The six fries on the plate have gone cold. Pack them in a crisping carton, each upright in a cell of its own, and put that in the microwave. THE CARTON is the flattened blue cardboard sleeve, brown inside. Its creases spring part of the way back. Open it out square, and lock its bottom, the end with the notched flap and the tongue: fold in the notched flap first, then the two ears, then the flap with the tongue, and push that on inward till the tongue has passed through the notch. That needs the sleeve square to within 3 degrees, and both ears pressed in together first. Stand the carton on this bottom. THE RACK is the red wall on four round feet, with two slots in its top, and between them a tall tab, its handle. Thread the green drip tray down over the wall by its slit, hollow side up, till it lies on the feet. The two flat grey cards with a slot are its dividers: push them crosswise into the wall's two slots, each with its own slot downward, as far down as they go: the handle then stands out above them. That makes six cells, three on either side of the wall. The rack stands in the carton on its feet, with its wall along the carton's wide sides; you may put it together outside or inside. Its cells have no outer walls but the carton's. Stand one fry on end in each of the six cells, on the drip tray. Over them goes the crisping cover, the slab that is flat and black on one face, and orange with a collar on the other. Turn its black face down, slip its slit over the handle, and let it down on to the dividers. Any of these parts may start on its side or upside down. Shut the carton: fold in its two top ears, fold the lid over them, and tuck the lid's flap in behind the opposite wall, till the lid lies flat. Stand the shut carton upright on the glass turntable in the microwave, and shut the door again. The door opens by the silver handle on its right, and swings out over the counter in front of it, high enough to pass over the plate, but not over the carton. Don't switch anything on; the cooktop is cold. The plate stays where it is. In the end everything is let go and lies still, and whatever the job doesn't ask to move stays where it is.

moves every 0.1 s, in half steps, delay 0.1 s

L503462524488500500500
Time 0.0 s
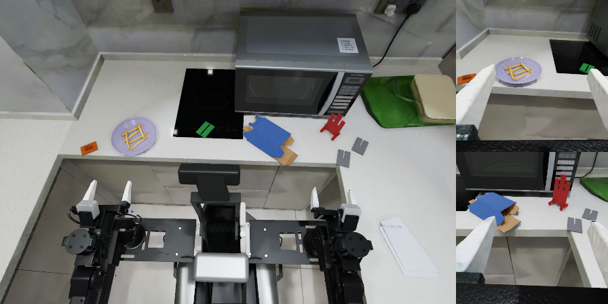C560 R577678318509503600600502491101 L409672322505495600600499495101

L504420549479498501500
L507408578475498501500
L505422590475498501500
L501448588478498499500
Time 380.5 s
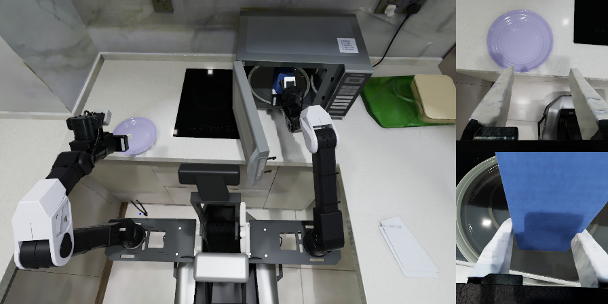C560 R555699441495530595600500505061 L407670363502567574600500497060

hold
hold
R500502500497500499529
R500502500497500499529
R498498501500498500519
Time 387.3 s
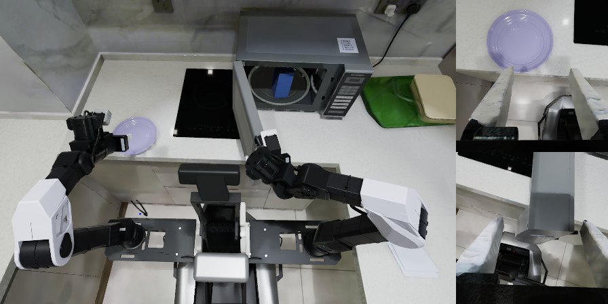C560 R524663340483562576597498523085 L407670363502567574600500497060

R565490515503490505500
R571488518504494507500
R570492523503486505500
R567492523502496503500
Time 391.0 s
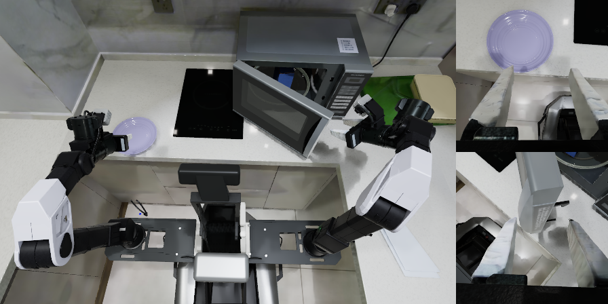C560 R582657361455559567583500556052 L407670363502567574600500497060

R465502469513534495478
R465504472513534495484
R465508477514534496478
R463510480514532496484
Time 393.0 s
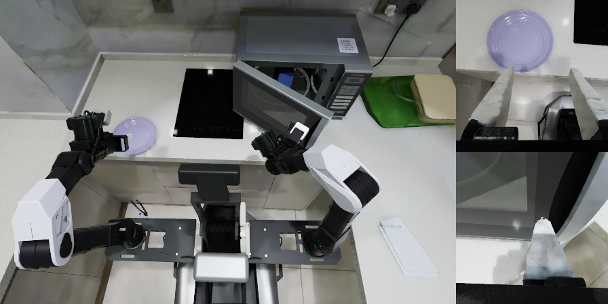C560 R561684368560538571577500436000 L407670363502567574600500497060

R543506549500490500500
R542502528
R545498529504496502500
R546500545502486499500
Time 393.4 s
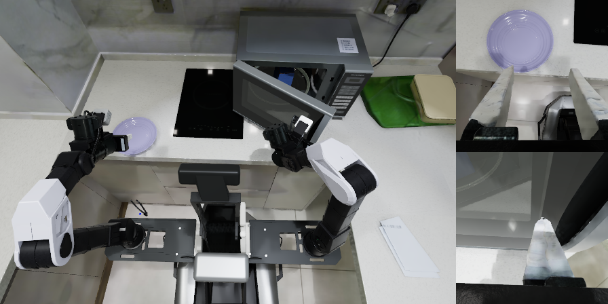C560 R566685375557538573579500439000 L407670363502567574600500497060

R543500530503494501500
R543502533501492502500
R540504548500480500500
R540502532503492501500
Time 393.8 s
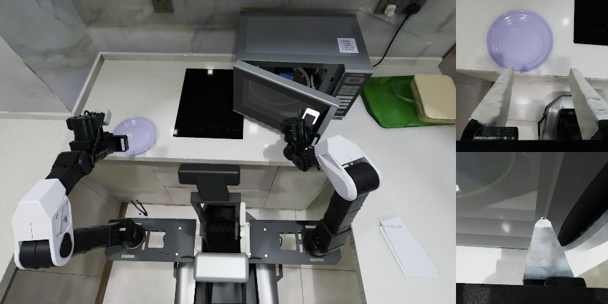C560 R572685385545537581587500451000 L407670363502567574600500497060

R541506534500492500500
R535508551497480499500
R536506537500492500500
R536502544500492500500
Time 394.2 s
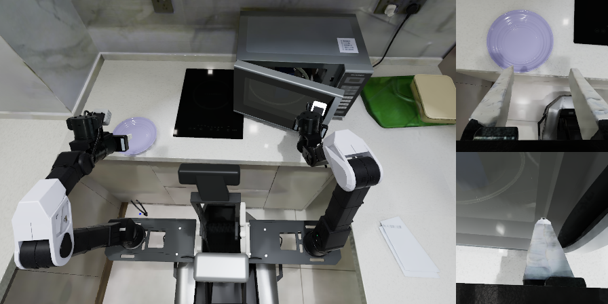C560 R577685392535538586593499462000 L407670363502567574600500497060

R528502558500480500500
R530500543501490502500
R529504545500490500500
R523504554499482498500
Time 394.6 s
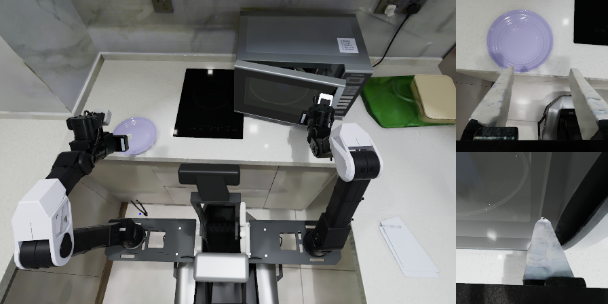C560 R582685401528537589595500470000 L407670363502567574600500497060

R524504544500490500500
R522506536500492500500
R514506536500490500500
R515506533500492500500
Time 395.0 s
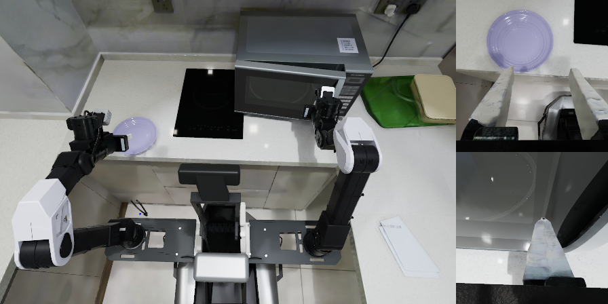C560 R584685410517537591598500482000 L407670363502567574600500497060

R512506528498494501500
R511506522498494501500
R509502518
R508502516500496500500
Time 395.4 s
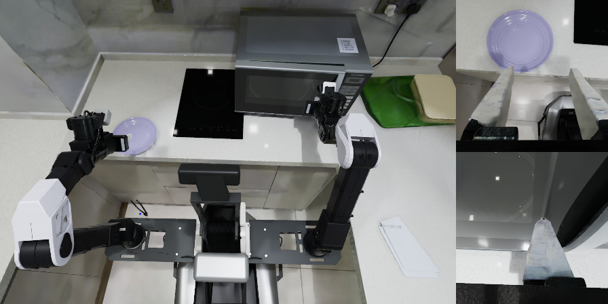C560 R585685416511537592599500488000 L407670363502567574600500497060

R505502513
R507502512
R505502513500498500500
R505502516
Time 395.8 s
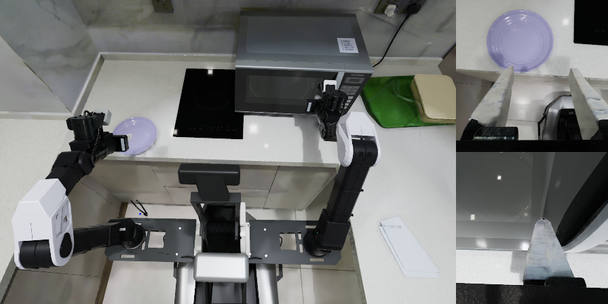C560 R586686418509538592600500491000 L407670363502567574600500497060

R504500514
R504500514
R504500514
R504500514
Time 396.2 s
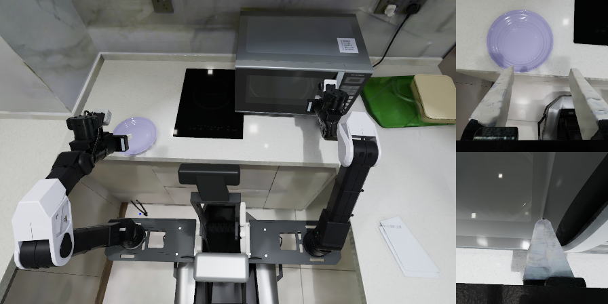C560 R586686418508539592600500491000 L407670363502567574600500497060

R504500514
R504500514
R504500514
R504500514
R504500514
R504500514
R504500514
R504500514
R504500514
R504500514
R504500514
R503500489502500499514
R499500463502500499507
R495490438502500499522
R495478426502500499518
R497468441504500500511
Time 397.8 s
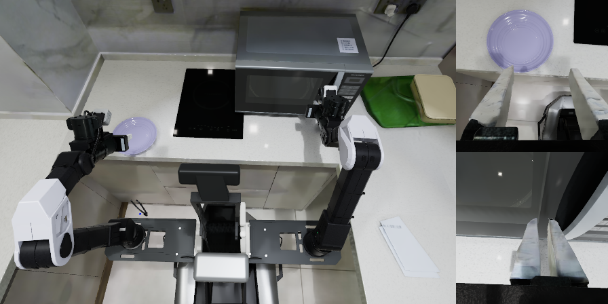C560 R586687412508539592600500492014 L407670363502567574600500497060

R497464441504500500539
R497464437503502501538
R496464439503502501523
R498470462504500500505
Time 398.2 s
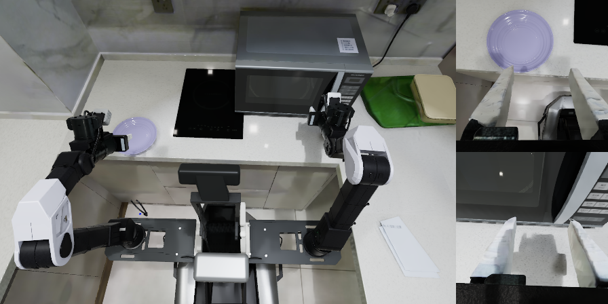C560 R585683401508539592600500492058 L407670363502567574600500497060

R499476468504500500538
R500482465500502500538
R498484466500502500523
R500482472503500501505
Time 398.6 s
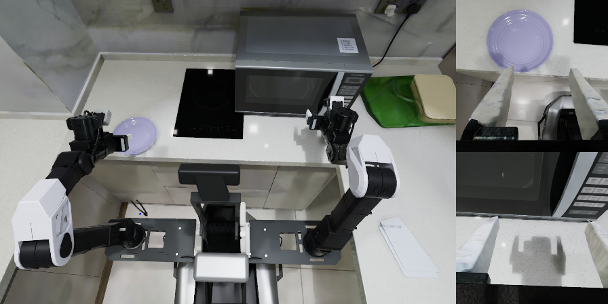C560 R584679393508538592600500492097 L407670363502567574600500497060

R500486477
R501490478
R500492481
R500492481
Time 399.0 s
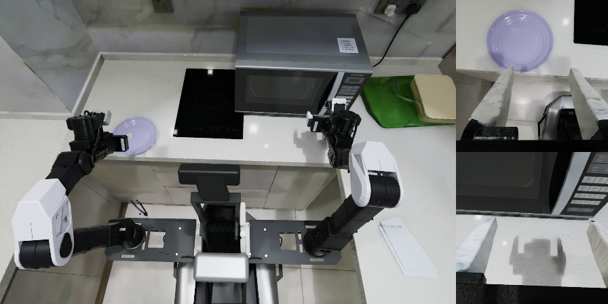C560 R584677390507537592600500492099 L407670363502567574600500497060

R500492481
R501494486
R500496493
R501500495
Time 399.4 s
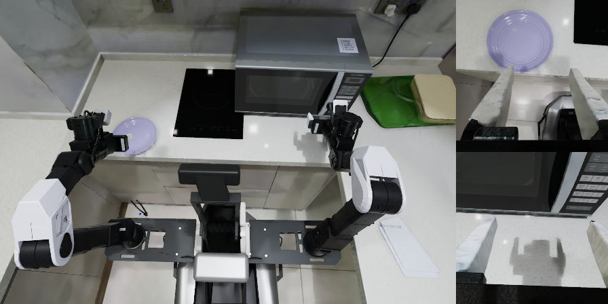C560 R584675387508537593600500492099 L407670363502567574600500497060

R500500496
R501502497
R501502497
hold
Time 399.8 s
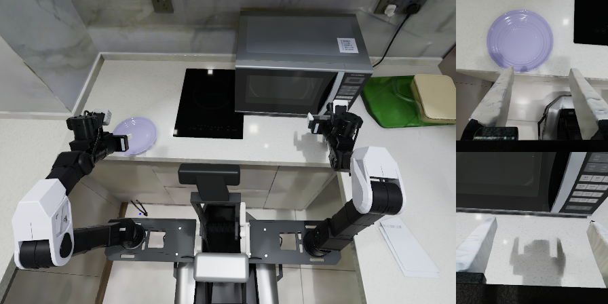C560 R583675387508537593600500492099 L407670363502567574600500497060

hold
hold
hold
hold
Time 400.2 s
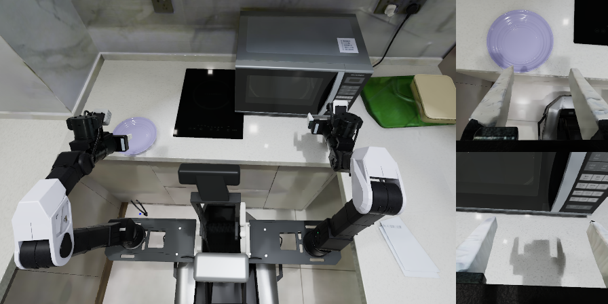C560 R583675387508537593600500492099 L407670363502567574600500497060

hold
hold
hold
hold
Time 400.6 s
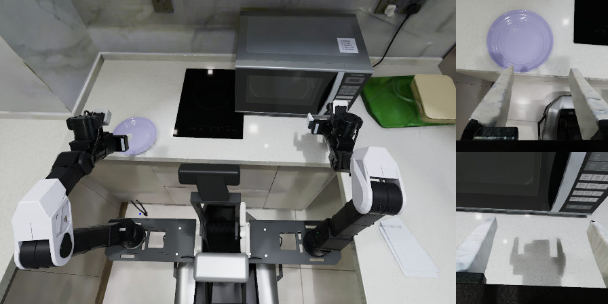C560 R583675387508537592600500492099 L407670363502567574600500497060

done
